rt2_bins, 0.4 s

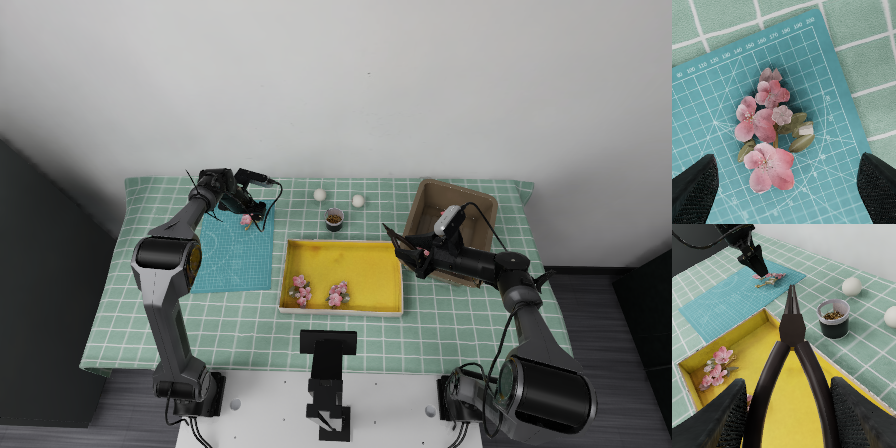R 282 -168 215, 46 77 -44, 78 -59 -22, 46. L 463 248 71, 24 -7 -97, -31 -95 -1, 78. Camera -91 -25 926, 52 2 -86, 2 -100 -1

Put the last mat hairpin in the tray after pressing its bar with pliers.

0 128 128 128 128 128 128 179 131 136 129 128 127 128 55
